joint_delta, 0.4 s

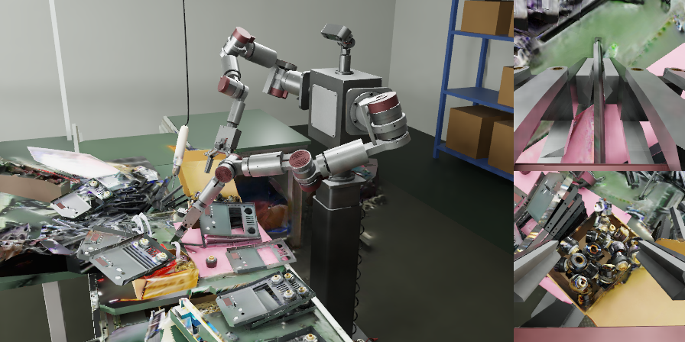R joints 23 86 -30 -79 91 47 63, 450 -69 177, 43 29 -86, 55 -83 0, 83. L joints 20 98 -31 -17 -60 42 -3, 649 92 17, 43 -40 -81, -56 -82 10, 10. Camera 938 1738 880, -32 -88 -34, -94 34 0

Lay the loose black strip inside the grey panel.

R499498501504502500494500 L453547459619468490585490
